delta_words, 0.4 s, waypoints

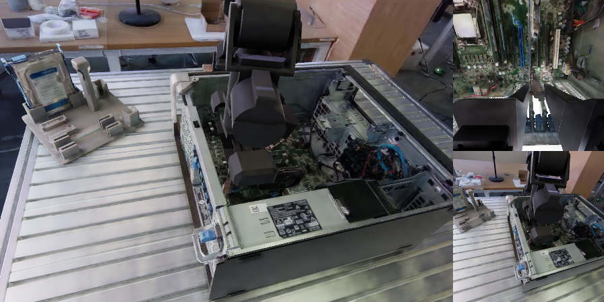R 53 362 319, 0 100 1, 21 1 -98, 17. Camera 504, 8 72 69, 99 -11 0

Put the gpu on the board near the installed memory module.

R down 7 tipaway 1 close 17
